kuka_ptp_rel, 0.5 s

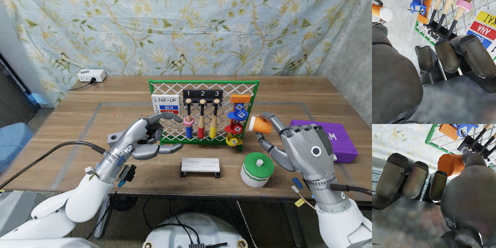R joints -107 -32 4 -126 -78 0 -54, 358 -168 266, 90 33 -29, -33 8 -94, 33, tips -54 -139 236, -54 -185 237, -21 -139 139, -2 -145 134, 13 -153 126. L joints 81 50 17 -112 18 -38 30, 347 51 249, 11 -96 -25, 93 2 36, 55, tips -57 139 219, -60 209 220, -21 151 135, -3 156 125, 14 163 110. Camera 24 20 630, 69 2 -73, 1 -100 -2

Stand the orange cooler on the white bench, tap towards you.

R: PTP_REL {A1 12.27, A2 -5.42, A3 -8.30, A4 0.22, A5 -21.59, A6 2.37, A7 4.15}
R: GRIP(0.0)
L: GRIP(55.6)
